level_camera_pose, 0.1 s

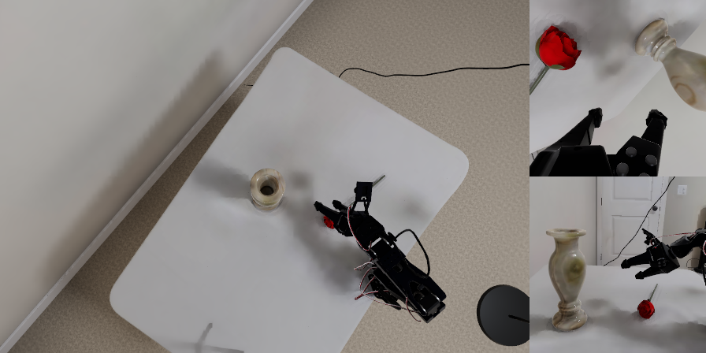R 147 872 85, -47 63 62, -82 -56 -5, 46. Camera 975, 0 99 17, 100 0 0
R537718271453563562418444495046

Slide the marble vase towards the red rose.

R533717272448557564418446481054
